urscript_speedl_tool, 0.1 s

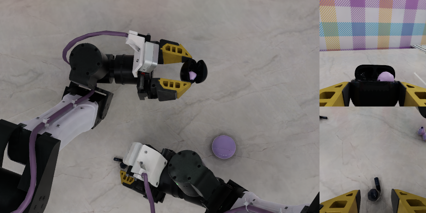R -60 746 100, -82 48 32, 37 0 93, 35. L 51 654 264, 100 -7 -7, -7 -2 -100, 49. Camera 780, 0 96 29, 100 0 0

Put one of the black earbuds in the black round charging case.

speedl(in_tool([-0.011, -0.010, 0.027, 0.01, -0.03, -0.04]), a=5) # right
rq_move(175) # right
speedl(in_tool([0.000, 0.000, 0.000, 0.00, 0.00, 0.00]), a=5) # left
rq_move(238) # left
